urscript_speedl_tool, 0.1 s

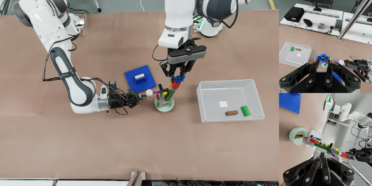R -6 795 271, 99 5 13, -1 -93 37, 0. L 128 622 290, 8 88 -47, -97 -4 -25, 31. Camera 1022, -3 94 35, 100 4 0

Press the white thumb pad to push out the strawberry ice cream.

speedl(in_tool([0.012, -0.001, -0.015, 0.02, 0.01, 0.03]), a=5) # right
rq_move(255) # right
speedl(in_tool([0.000, 0.000, 0.000, 0.00, 0.00, 0.00]), a=5) # left
rq_move(255) # left
